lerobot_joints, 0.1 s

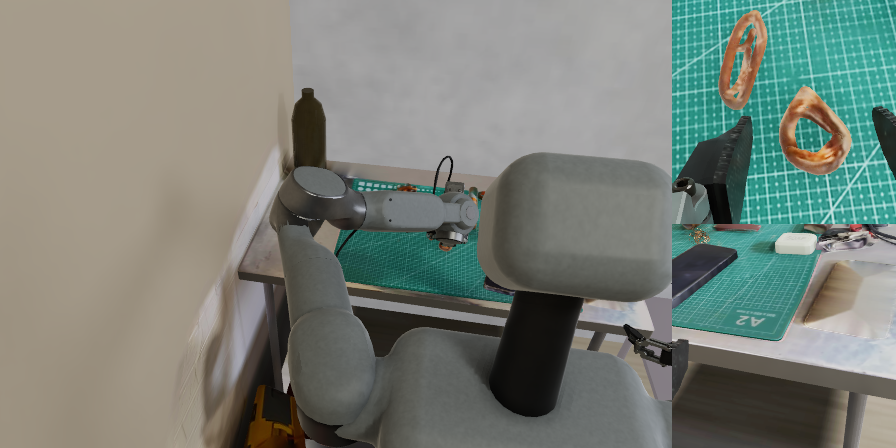R joints -101 63 73 132 42 -31 -27, 415 -332 124, 92 27 -30, 27 -96 -4, 100. L joints -35 -70 84 -77 -137 13 -48, 723 53 32, 64 -2 -77, -5 -100 -1, 51. Camera -388 139 908, 78 14 -61, 19 -98 0
{"right_j1.pos": -101.3, "right_j2.pos": 63.0, "right_j3.pos": 72.7, "right_j4.pos": 132.0, "right_j5.pos": 41.6, "right_j6.pos": -31.4, "right_j7.pos": -26.6, "right_grip.pos": 100, "left_j1.pos": -35.0, "left_j2.pos": -70.2, "left_j3.pos": 83.8, "left_j4.pos": -77.0, "left_j5.pos": -136.7, "left_j6.pos": 12.8, "left_j7.pos": -47.7, "left_grip.pos": 51}

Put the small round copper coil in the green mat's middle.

{"right_j1.pos": -101.3, "right_j2.pos": 63.0, "right_j3.pos": 72.7, "right_j4.pos": 132.0, "right_j5.pos": 41.6, "right_j6.pos": -31.4, "right_j7.pos": -26.6, "right_grip.pos": 100, "left_j1.pos": -38.3, "left_j2.pos": -66.9, "left_j3.pos": 82.3, "left_j4.pos": -81.9, "left_j5.pos": -138.4, "left_j6.pos": 14.0, "left_j7.pos": -50.0, "left_grip.pos": 59}
